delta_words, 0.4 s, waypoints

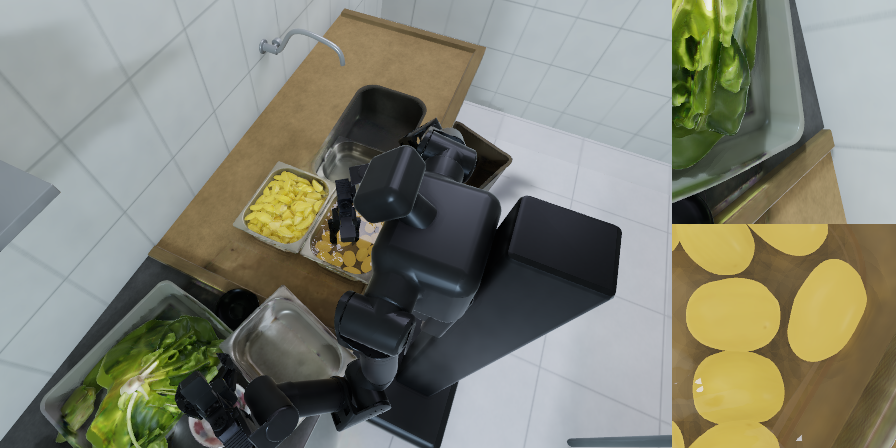R 31 1219 633, 2 99 -15, -100 1 -8, 52. L -350 1039 176, -55 57 62, 75 0 66, 103. Camera 1281, 0 86 50, 100 0 0

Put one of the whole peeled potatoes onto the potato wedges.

R left 21 up 55 away 16 tipnear 1 cw 3 tipleft 1 close 6
